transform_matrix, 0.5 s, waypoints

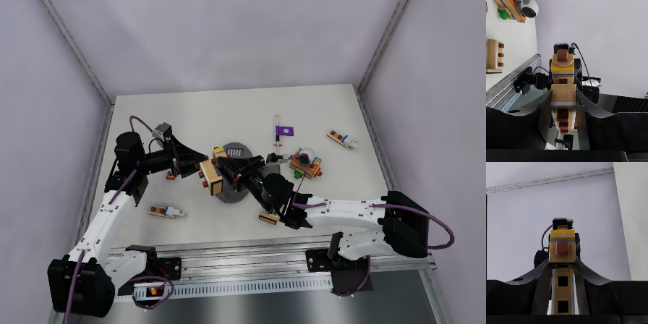R 228 46 282, 82 57 0, -8 12 -99, 31. L 235 102 289, 34 -93 -13, 6 -12 99, 31. Camera -179 4 974, 50 -2 -86, -6 -100 -1
right matrix: 0.560 -0.082 0.825 0.228 -0.816 0.121 0.566 0.046 -0.146 -0.989 0.000 0.282; gripper: 0.031
left matrix: 0.940 0.059 0.337 0.235 0.341 -0.117 -0.933 0.102 -0.016 0.991 -0.130 0.289; gripper: 0.031

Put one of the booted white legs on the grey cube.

right matrix: 0.563 -0.083 0.822 0.226 -0.814 0.116 0.569 0.054 -0.143 -0.990 -0.002 0.284; gripper: 0.000
left matrix: 0.937 0.055 0.344 0.235 0.348 -0.114 -0.930 0.102 -0.012 0.992 -0.126 0.290; gripper: 0.000
